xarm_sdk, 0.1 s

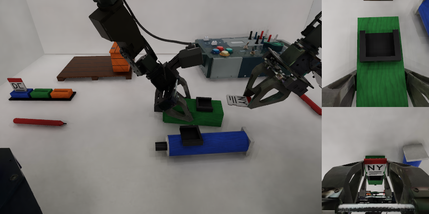R 259 -181 72, 6 49 -87, -99 13 0, 39. L 278 -39 27, -7 -63 -77, -99 12 -1, 57. Camera -111 29 324, 80 1 -60, 0 -100 -1
right.set_servo_cartesian([259.3, -180.7, 71.7, 180.0, 29.3, -97.4])
right.set_gripper_position(487)
left.set_servo_cartesian([277.6, -39.4, 26.5, -179.3, -39.6, -97.4])
left.set_gripper_position(715)

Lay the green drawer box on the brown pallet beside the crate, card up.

right.set_servo_cartesian([260.7, -169.7, 64.9, 180.1, 29.4, -97.3])
right.set_gripper_position(352)
left.set_servo_cartesian([277.9, -39.4, 26.5, -179.3, -39.6, -97.4])
left.set_gripper_position(575)
